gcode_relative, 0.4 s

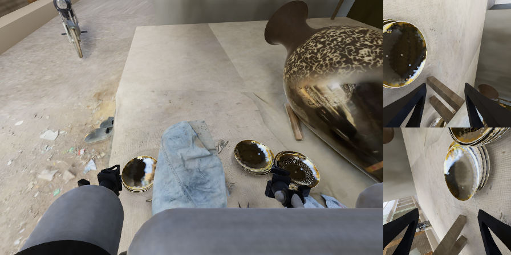R 430 -287 219, 86 -14 -49, -48 9 -87, 78. L 424 371 253, 90 0 -44, 44 0 90, 49. Base. Camera 62 61 901, 69 0 -72, 0 -100 0

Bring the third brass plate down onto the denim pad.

T1 G91 G1 X0.0 Y0.0 Z0.0 A0.0 B0.0 C0.0 S79.1
T2 G91 G1 X0.0 Y0.0 Z0.0 A0.0 B0.0 C0.0 S50.8
M100 (base) 2.4 20.5 -2.0
